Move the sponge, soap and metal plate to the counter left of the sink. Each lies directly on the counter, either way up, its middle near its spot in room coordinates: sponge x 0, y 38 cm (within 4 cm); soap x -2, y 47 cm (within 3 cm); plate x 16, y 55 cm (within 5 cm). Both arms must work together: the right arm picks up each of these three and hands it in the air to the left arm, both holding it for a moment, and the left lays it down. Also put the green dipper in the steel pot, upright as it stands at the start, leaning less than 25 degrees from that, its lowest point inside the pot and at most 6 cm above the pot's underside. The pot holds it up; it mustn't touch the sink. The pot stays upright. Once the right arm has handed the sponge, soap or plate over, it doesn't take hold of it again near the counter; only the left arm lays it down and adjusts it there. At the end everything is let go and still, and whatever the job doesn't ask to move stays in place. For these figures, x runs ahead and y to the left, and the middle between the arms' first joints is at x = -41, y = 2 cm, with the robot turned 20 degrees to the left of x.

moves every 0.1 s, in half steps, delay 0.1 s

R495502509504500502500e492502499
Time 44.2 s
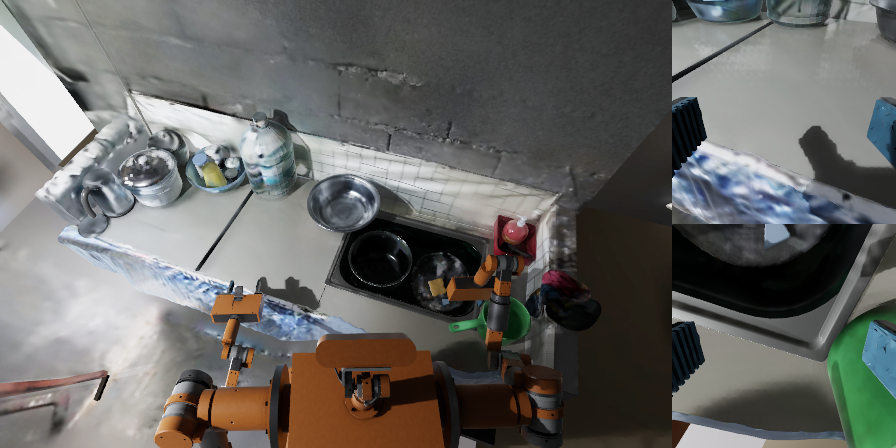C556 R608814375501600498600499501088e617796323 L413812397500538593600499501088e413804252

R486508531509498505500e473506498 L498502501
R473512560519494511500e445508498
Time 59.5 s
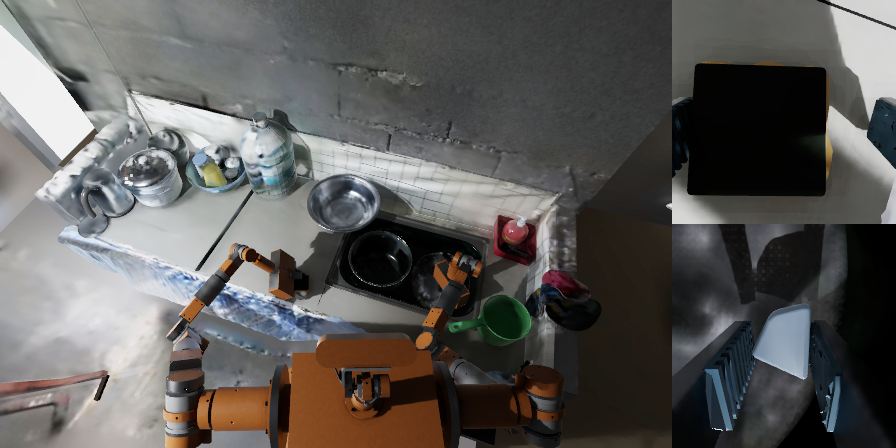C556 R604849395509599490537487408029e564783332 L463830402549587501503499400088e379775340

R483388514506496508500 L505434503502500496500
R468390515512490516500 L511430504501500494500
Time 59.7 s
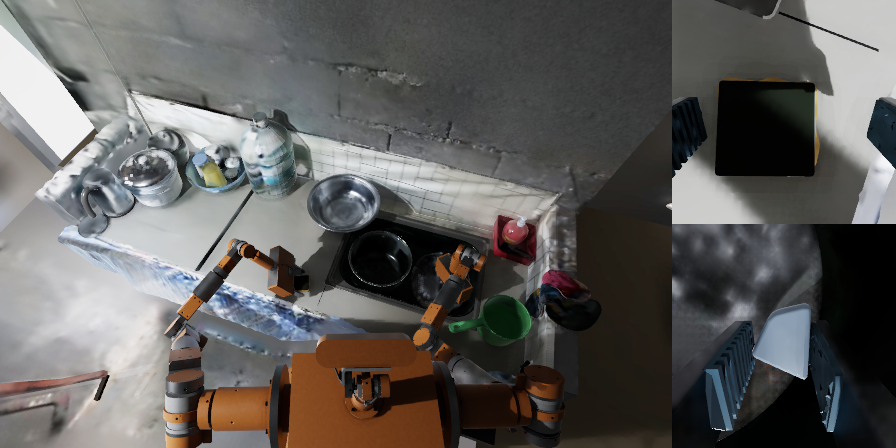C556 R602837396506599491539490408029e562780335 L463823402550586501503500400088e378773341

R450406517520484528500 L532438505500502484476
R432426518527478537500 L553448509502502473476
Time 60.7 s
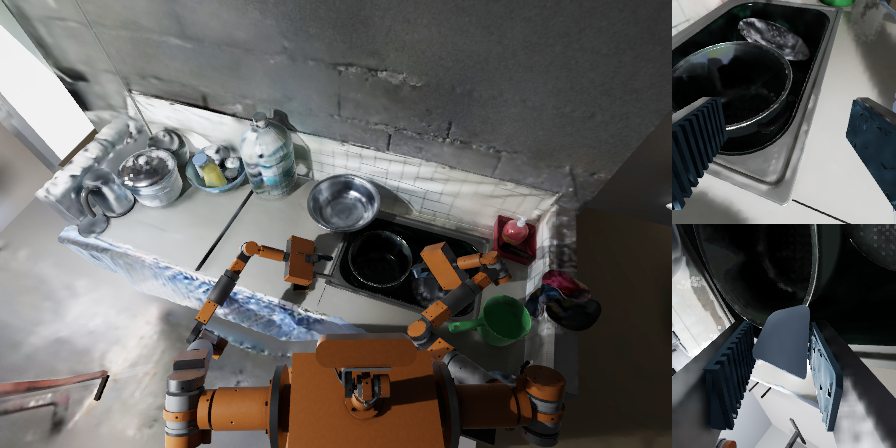C556 R564805404432570523553568449029e557775337 L495801406589545500499501400065e394784338

R427456512526474543500 L569470507500502464500
R427456512528474542500e505500503 L571472505498504466500
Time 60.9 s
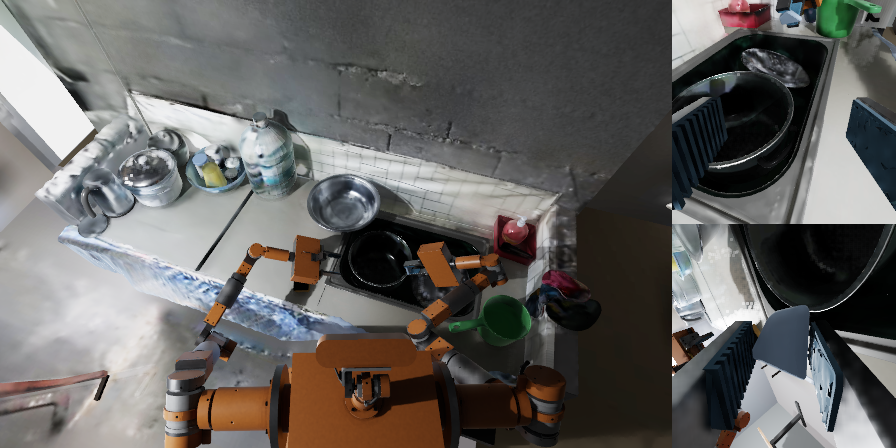C556 R556800405419555522545581461029e557774338 L503798407595533499499501400065e401786337

R427456512527474540500e508502504 L569472507501502466500
R428458509525474541500 L569468507501502466500
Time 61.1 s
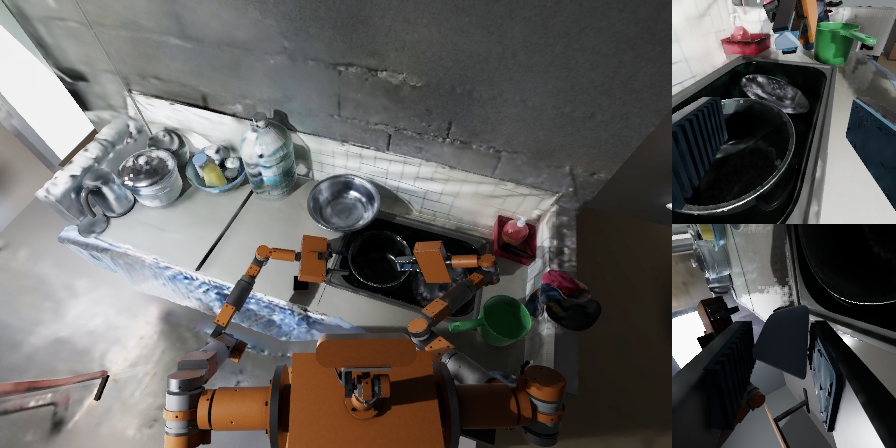C556 R547795407410539518534591475029e558774339 L510794408598520498498502400065e409788337

R428458509525474541500 L562472504499502470500
R431456509527474540500 L555474505500502472500
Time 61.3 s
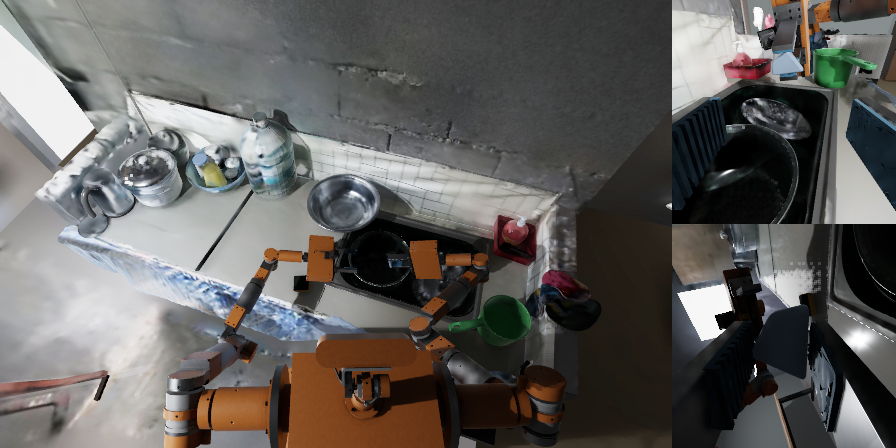C556 R539790407403522511521597487029e559773340 L517791408600508498497502400065e416789336

R448466508520480532500 L541482503501502479500
R464476506513486523500 L530488502500500487500e525496506
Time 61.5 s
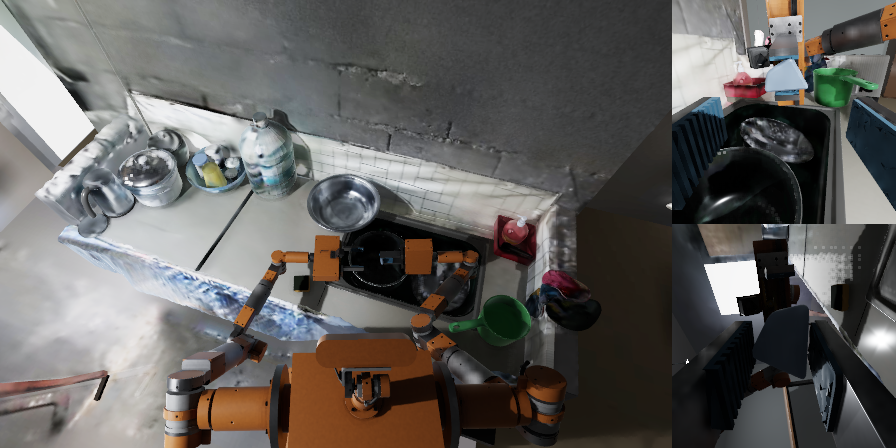C556 R532786408400509505509600497029e560772342 L522789408600499497497502400065e422789337

R481488502506494511500 L514492502501500494500e507498505
R496498501
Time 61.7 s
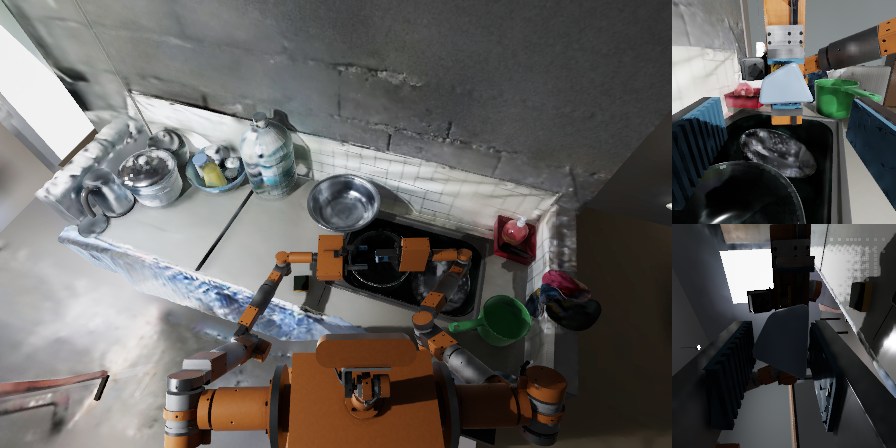C556 R530785408400504502504600500029e560771343 L523788409600496497497502400065e423789337

hold
hold
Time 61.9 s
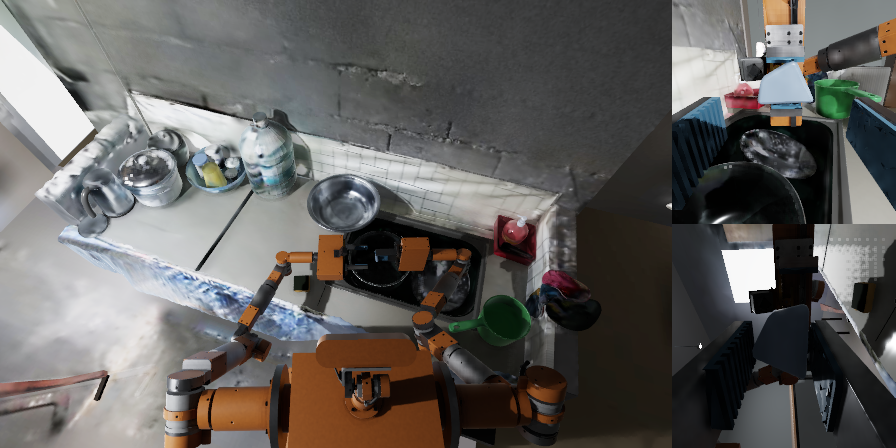C556 R530785409400504502504600500029e561771343 L523788409600496497497502400065e424789337

hold
L520496499503500500495
L538494500507500499495
L542494498
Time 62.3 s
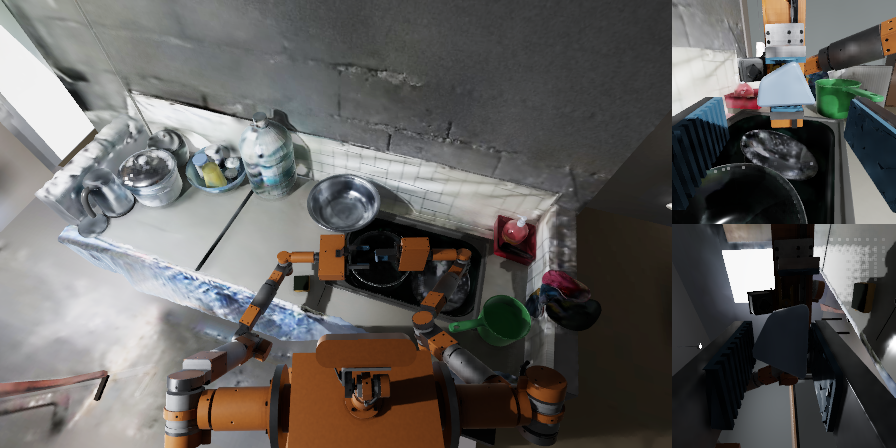C556 R530785409400504502504600500029e561771343 L527787409600496497497505400062e425788337

L539496497
L522496498500500500469
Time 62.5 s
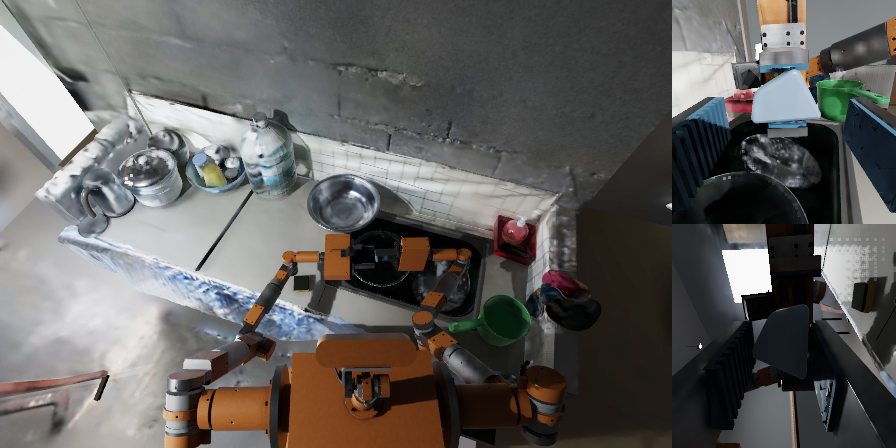C556 R530785409400504502504600500029e561771343 L531787409600496497497505400061e428788338

L506498501500500500470
L500500500500500500480
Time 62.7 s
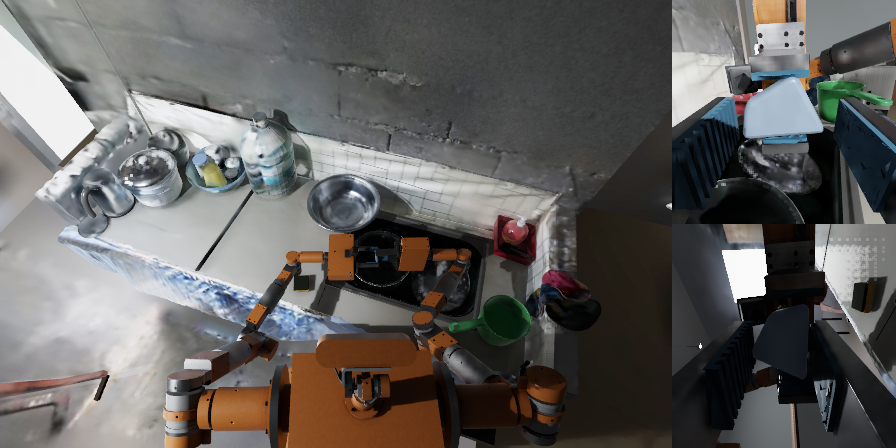C556 R530785409400504502504600500029e561771343 L532787409600496497497506400041e429788338

L500500500500500500491
L500500500500500500491
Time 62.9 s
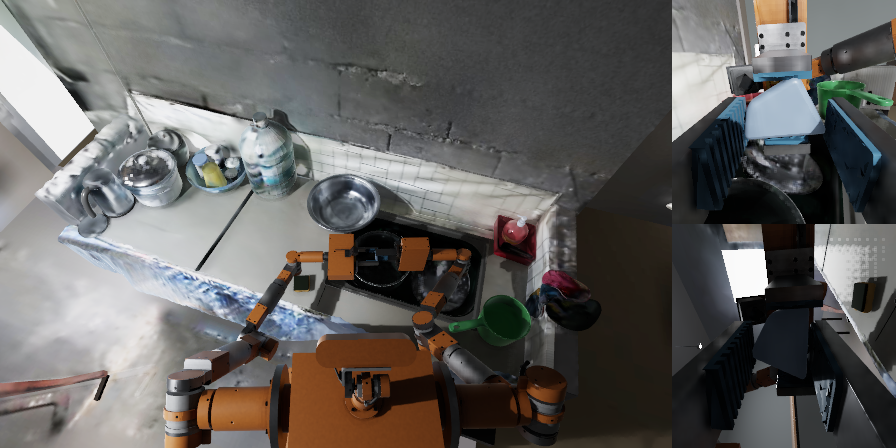C556 R530785409400504502504600500029e561771343 L532787409600496497497506400040e429787338

L500500500500500500491
hold
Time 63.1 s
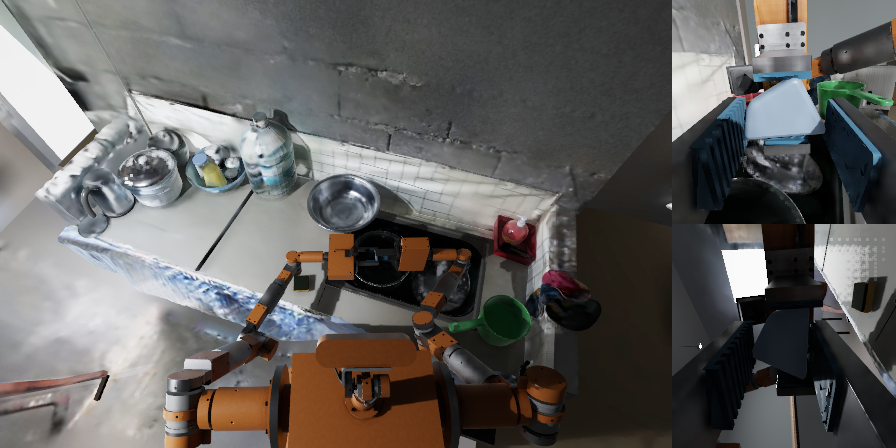C556 R530785409400504502504600500029e561771343 L532787409600496497497506400040e429787338

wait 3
R500500500500500500520
R502500499500500500520
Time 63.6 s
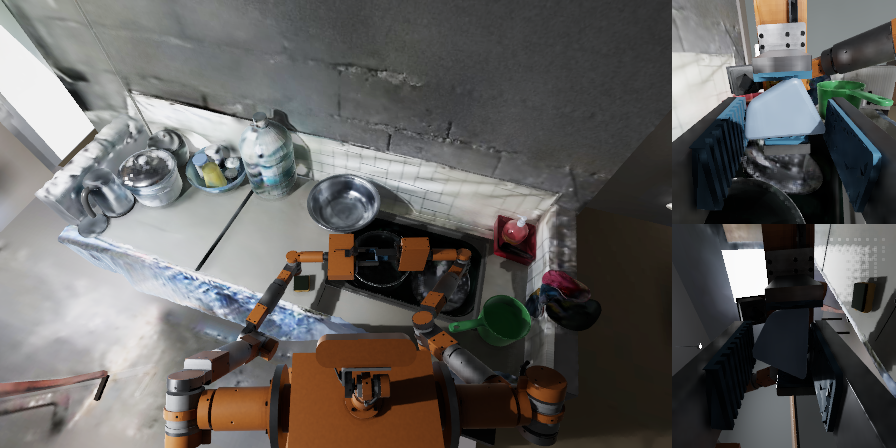C556 R530785409400504502504600500036e561771343 L532787409600496497497506400040e429787338

R523498500500500500512 L474502500
R546498500 L447502501
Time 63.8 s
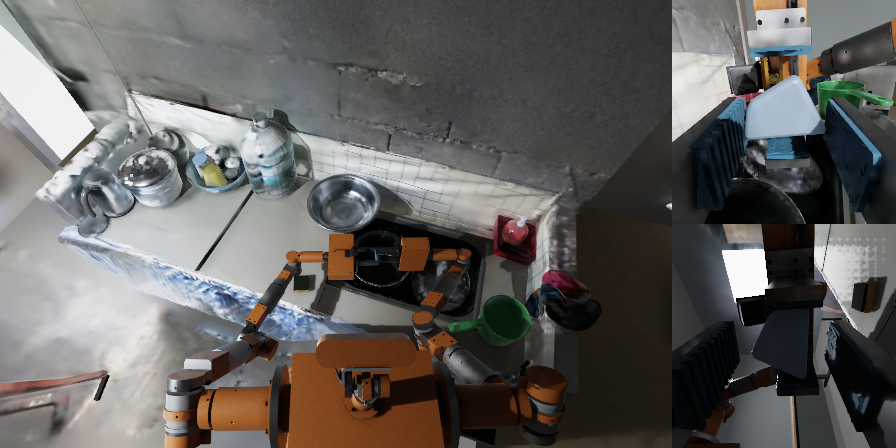C556 R532785408400504502504600500048e562772344 L531787408600496496497506400040e427788338

R563508506508494491507 L423516502502500522490
R576516512514490482507 L407528502504502540490
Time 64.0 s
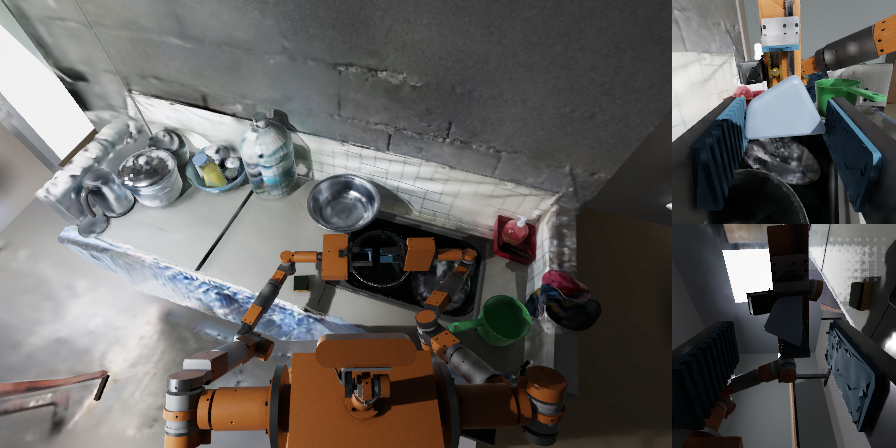C556 R539785409400506500506600502052e567772346 L523789408600503496496506400040e420788338

R589526522519486472500 L393532500507504551490
R595536527525480465500 L390536500508504558490
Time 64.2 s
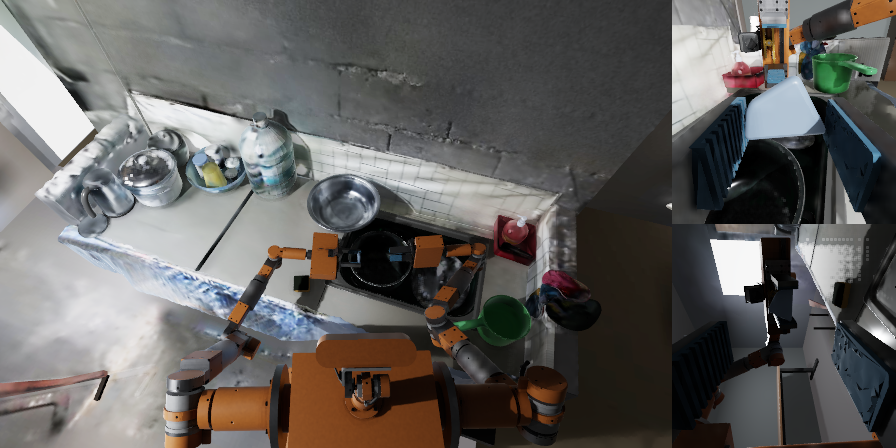C556 R547788411401516496516598510055e576772350 L512792408598521495494507400040e409785340

R599536529527478460500 L388534500508504558490
R599536529527478460500 L386534501508506558490e397424541
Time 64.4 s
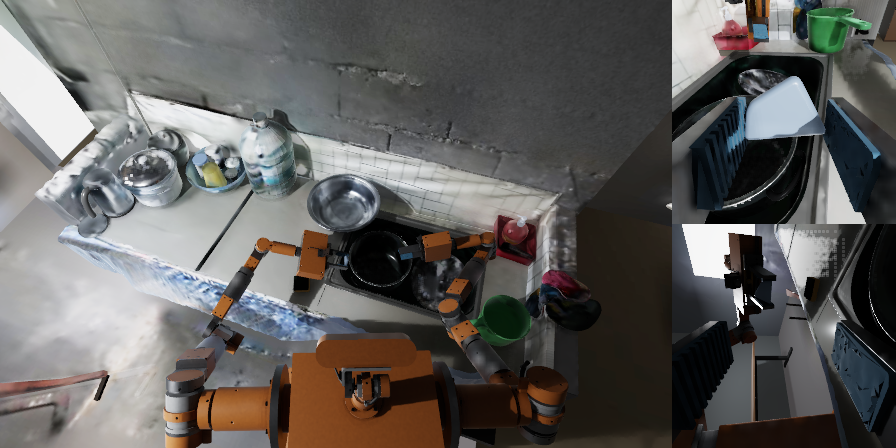C556 R558792414406532490529593522055e587770354 L500796408590543494490507401040e397779344

R601536527527478463500 L387534503508506558490e411418540
R601536527526478462500 L386532504508504558490
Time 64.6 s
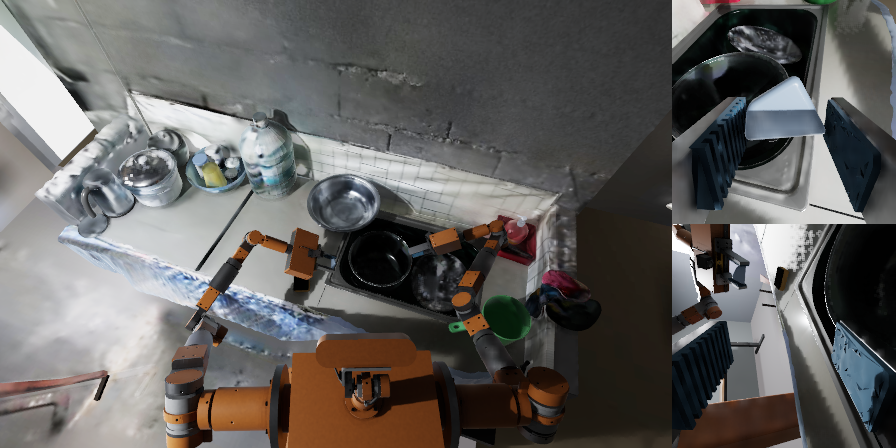C556 R568796417412546486539585535055e596767358 L488801408578562493486507401040e388771348

R599536529526480462500 L387530503506504556490
R600534530529480462500 L387530503508504558490
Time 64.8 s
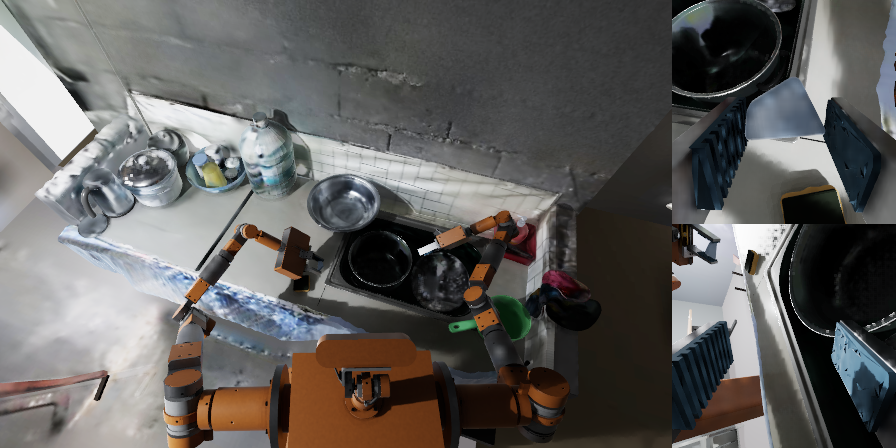C556 R579801420421560485548574547055e604764361 L475805407562578493482506402040e382763352

R598534527526478462500 L390530503509504557490
R598534527526478462500 L389530501508506555490
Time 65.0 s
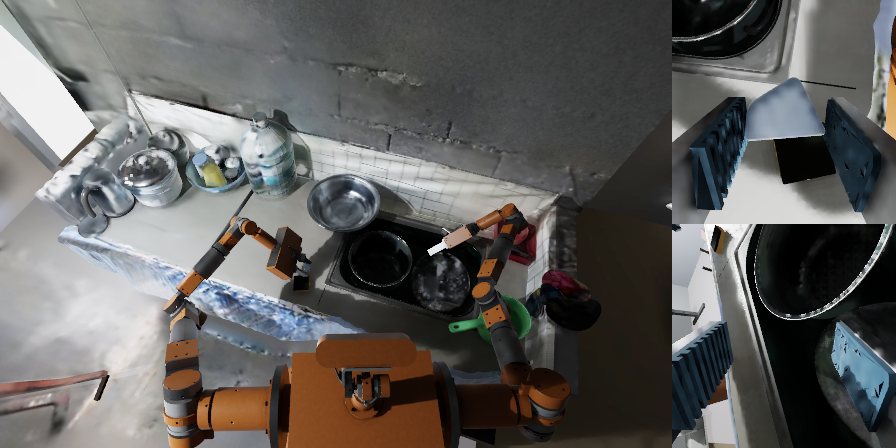C556 R589805423432572486553561559055e609761362 L463809407544590495479505402040e379756355

R599534529527478463500 L390534500506506556490
R596534528526478462500 L393536500506504556490
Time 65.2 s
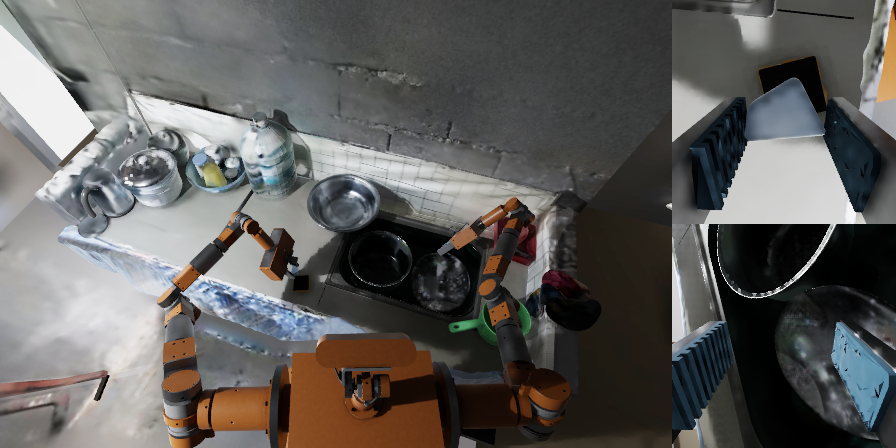C556 R600809427445583489555546569055e613759363 L451813407523597497476502403040e377751357

R594538528526478462500 L422562501505504542490
R594542528527478463500 L449588500503502526490e517546486
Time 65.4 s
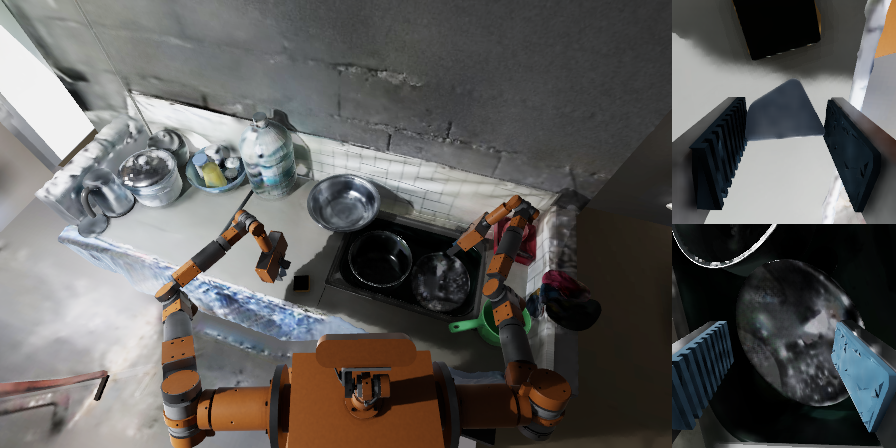C556 R610812430458591494555530578055e615760362 L441818408506600499475501403040e378751358

R562562520519484472500 L472582497502500512490e520562477
R530580509511490481500 L501570494
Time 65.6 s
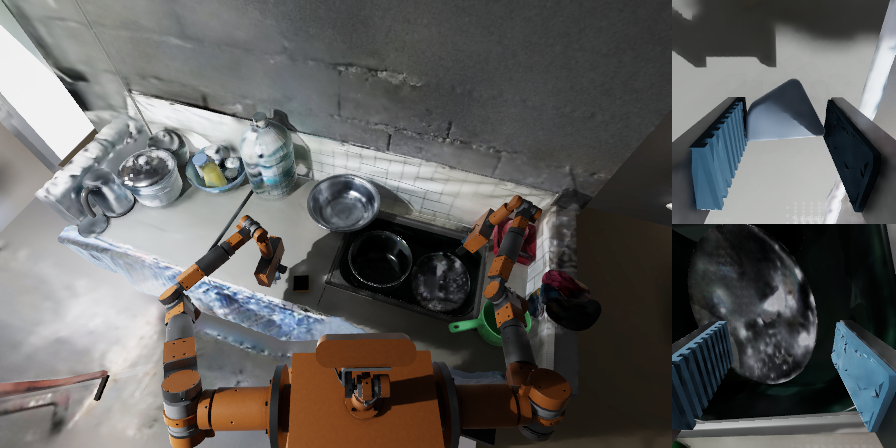C556 R619818433470595500553517583055e616762361 L437828407500600499475499403040e380755356

R507568502505496491500 L502548496
R492550499 L500530497
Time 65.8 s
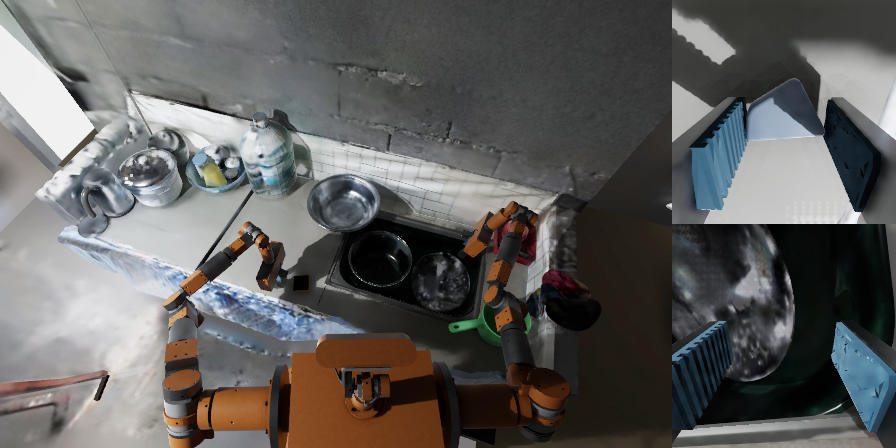C556 R620827433474596502552513585055e615765359 L438834407500600499475500403040e381758355

R493524498 L500514500498500501522e513524490
R498504497 L500502500500500500522e513524490
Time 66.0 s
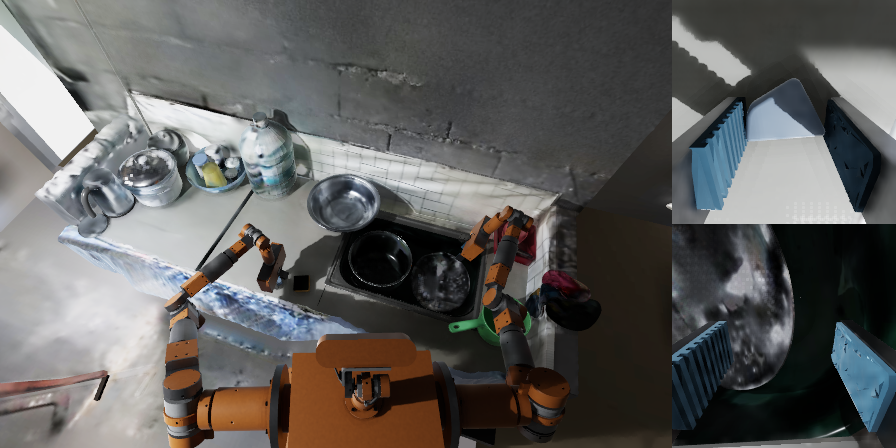C556 R619830433474597501551513585055e615766358 L437835408500600499475499403047e381761354

L503502498499500498514
hold
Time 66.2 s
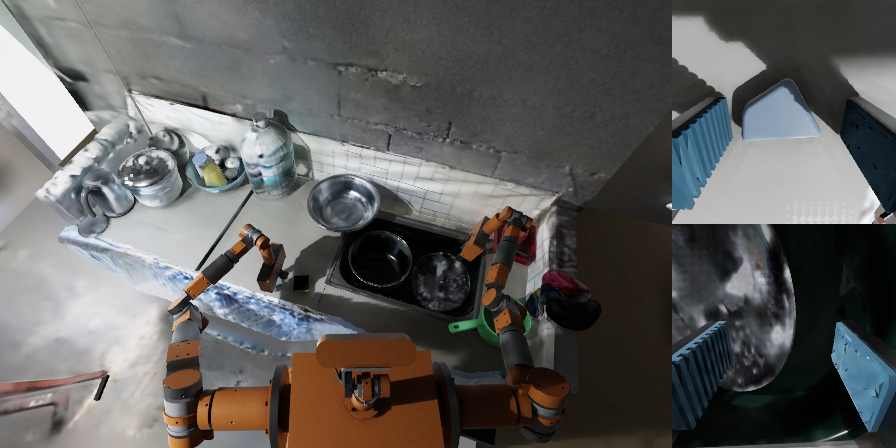C556 R619830433474597502551512585055e615766358 L438835407500600499475499403060e382762353

hold
hold
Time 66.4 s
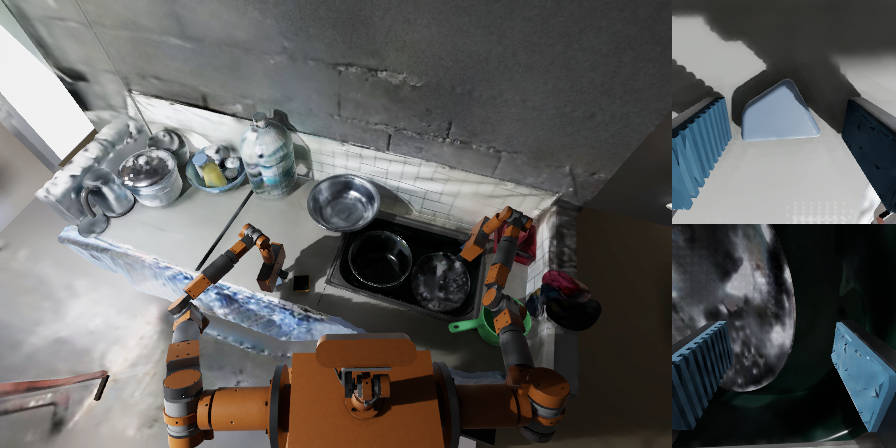C556 R619830433474597502552513585055e615766358 L438834407500600499475499403060e382762353

hold
R496522498502498506491 L500488500
R492544493504498512491 L500474500
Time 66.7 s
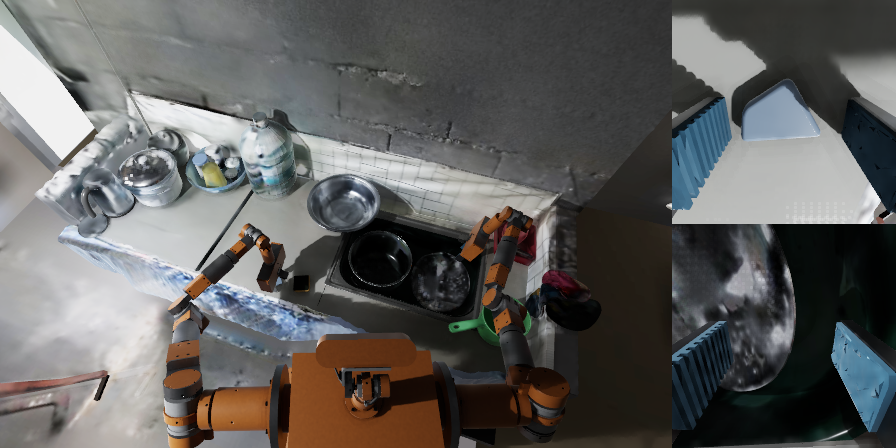C556 R618831434472596503551512585050e615767357 L438834407500600499475499403061e382762353

R490552490502498509495 L500460500
R488552494499498506500 L501448502
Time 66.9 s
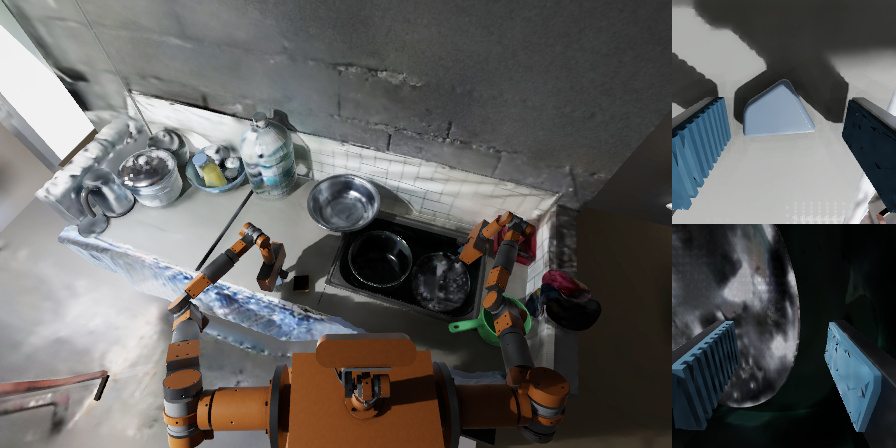C556 R617837433469595503550514586047e616768356 L438830407500600499474499403061e382760354

R485546497 L500446503
R486540498 L500448503
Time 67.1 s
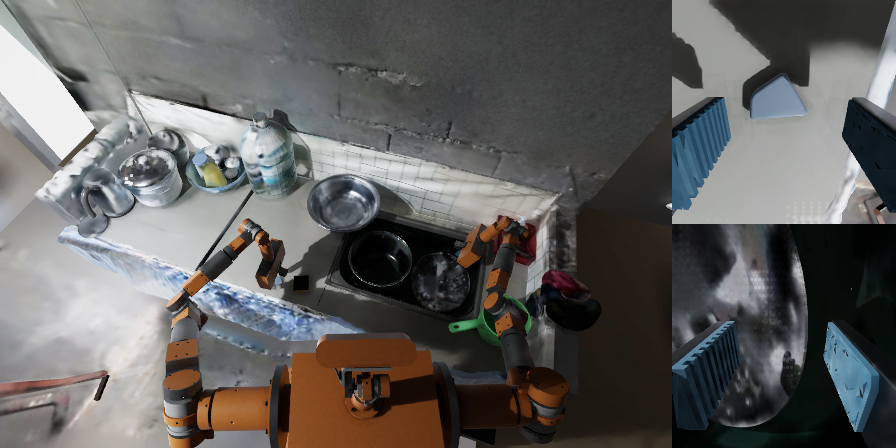C556 R615842433467594503549515586046e617769356 L438825407500600499474499403061e381758355

R492520499500500500460 L500460503
R499502498500500500460 L500472503
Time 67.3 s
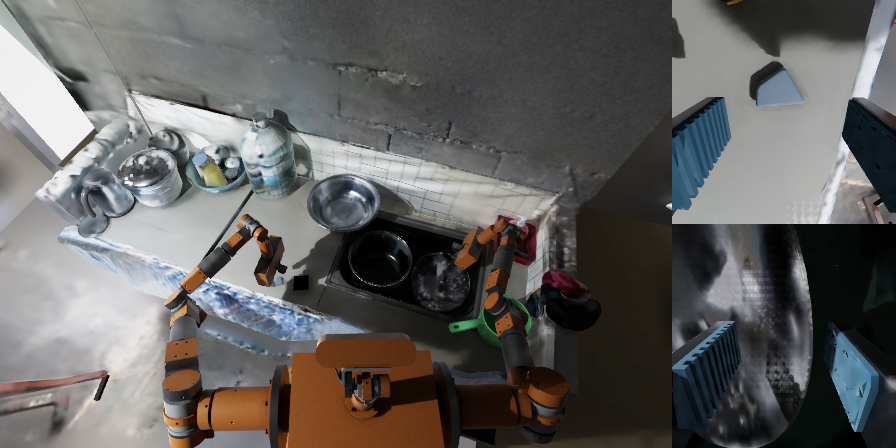C556 R614845432467594503549515586035e617769356 L438820407500600499474499403061e381756356

R500500500500500500464 L500486503
R500500500500500500476
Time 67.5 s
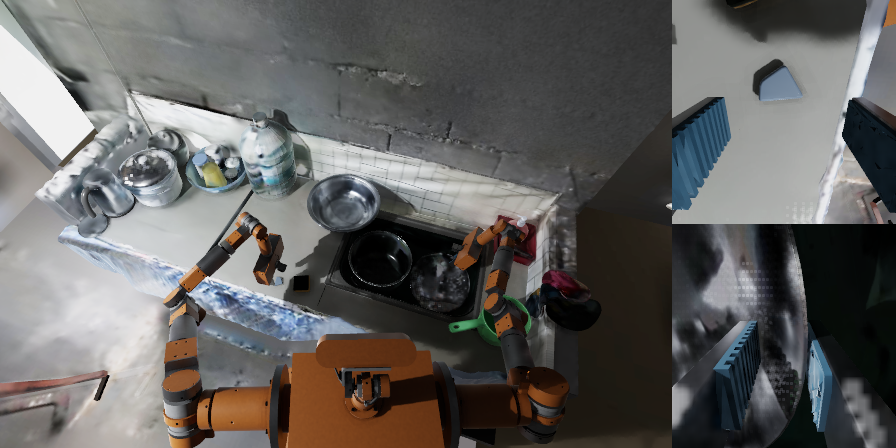C556 R614844432467594503550515585020e617769356 L438818407500600499474499403061e381755357

R500500500500498500480
R500500500500498500481
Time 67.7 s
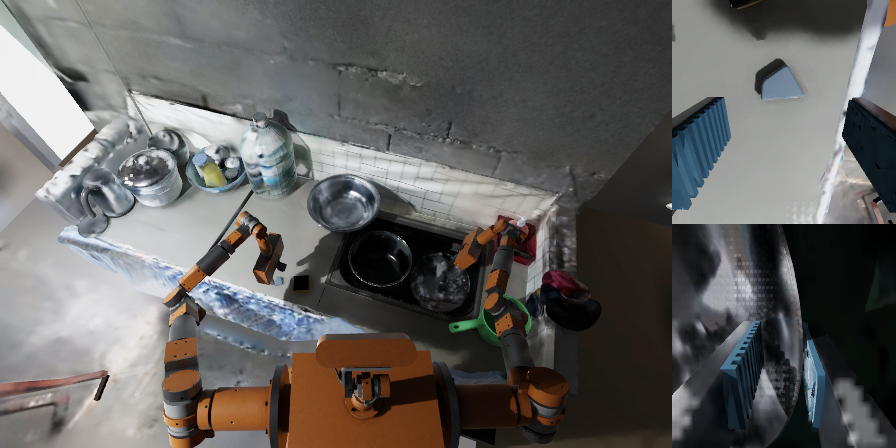C556 R614844433467594503549515586020e617769356 L438818407500600499474499403061e381755357

R500500500500500500481
hold
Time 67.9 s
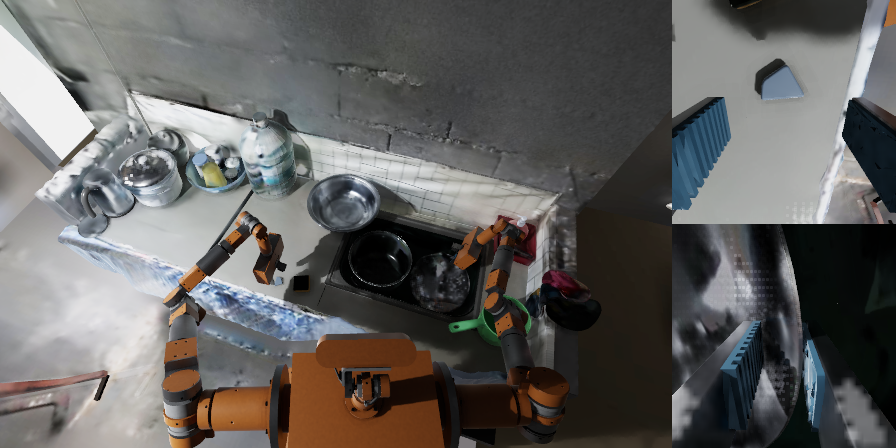C556 R614844433467594503549515586019e617769356 L438818407500600499474499403061e381755357

R497486487494498502490
R493470472488496507490
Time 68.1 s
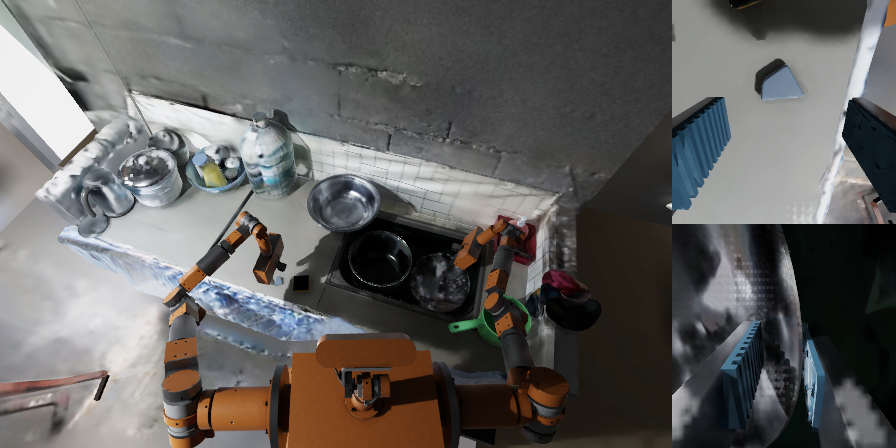C556 R613843431466594500549518585018e617768356 L438818407500600499474499403061e381755357

R492464468487494510482
R491462466485494510485
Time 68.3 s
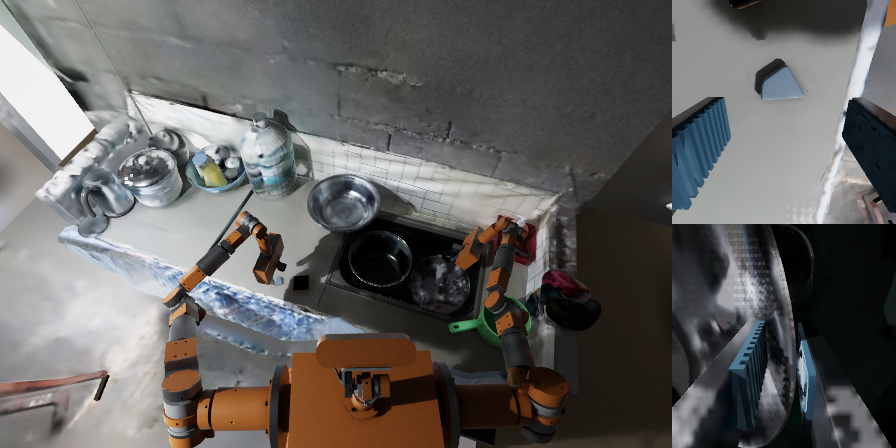C556 R612839427462592495546524585013e617767357 L438818407500600499474499403061e381755357

R489462463485494510487
R489460460485494510490
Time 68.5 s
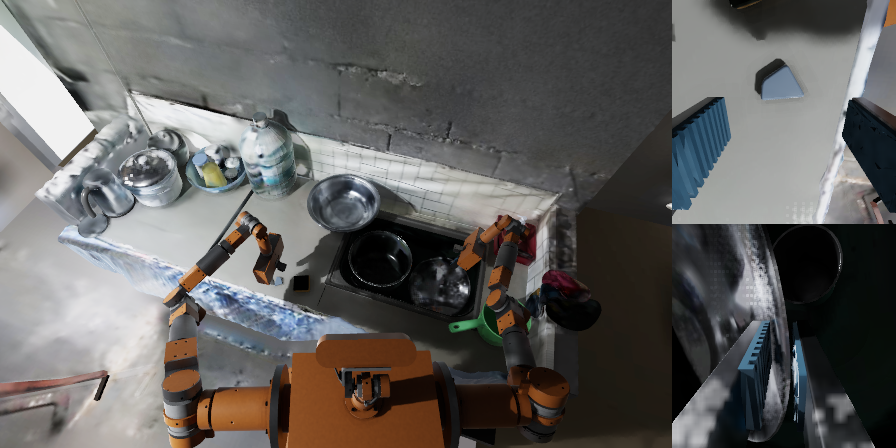C556 R611835423459590488543531585008e618766358 L438818407500600499474499403061e381755357

R496444475491496505492 L512494496508506494489
R501428492498500501495 L523488494514512486489
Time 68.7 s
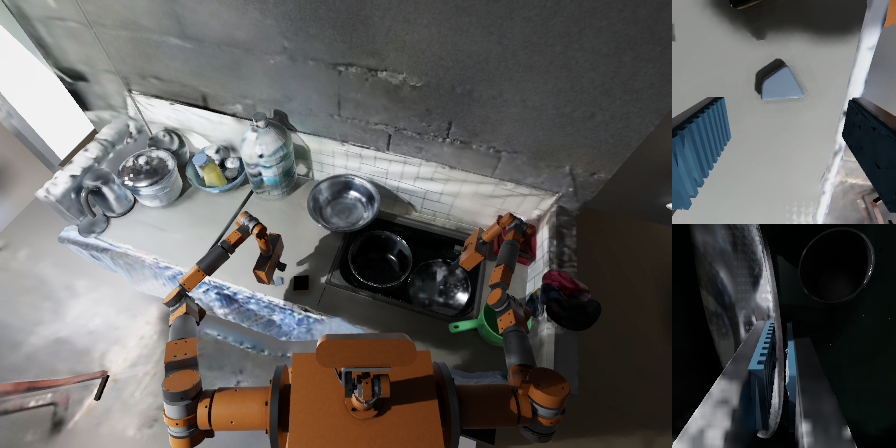C556 R611830419457589483540536584003e618766358 L439817408502600502472502404056e380756356

R502410499 L534482488521518478495
R500392503 L544476485527524473500
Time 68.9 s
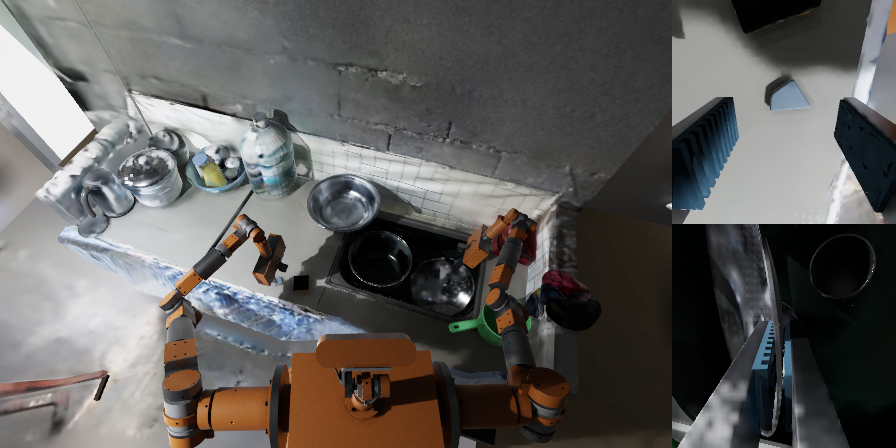C556 R611821418457589483540536584003e617765359 L443815407511599510467513406052e376758352

R499382506 L546476484529526472500
R495378504 L548476483530526471500
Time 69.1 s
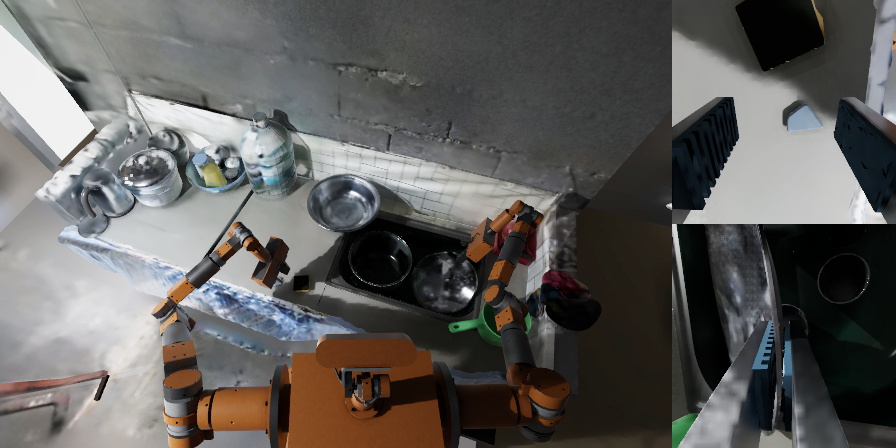C556 R611808418457589483540536584003e615762361 L449812405524595519460528413052e370760347

R471384502494512502497 L548476480530526471500
R447392501489520506497 L548476480529526472500
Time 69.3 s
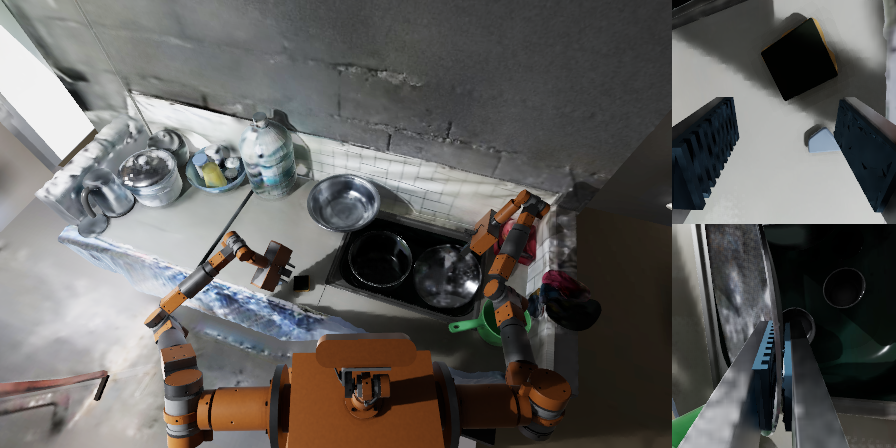C556 R609795418456588482544538582003e613758364 L455808404537589528456543421052e366763341

R415422499485530510497 L548476480529526472500
R391448495477538510497 L546476481530526471500
